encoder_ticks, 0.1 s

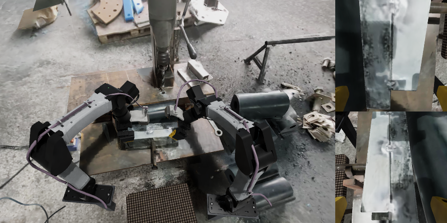R joints 27 102 77 -46 -46 -63, 287 -24 151, -13 75 -65, 99 16 -2, 94. L joints -28 92 80 -74 7 50, 257 154 159, 3 -13 -99, -98 -21 0, 94. Camera -141 -35 885, 57 3 -82, 8 -100 1
2358,3211,2927,1528,1525,1336,94,1728,3091,2963,1206,2123,2615,94

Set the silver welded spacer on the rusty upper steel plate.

2363,3215,2928,1534,1504,1330,94,1723,3092,2960,1212,2131,2623,94
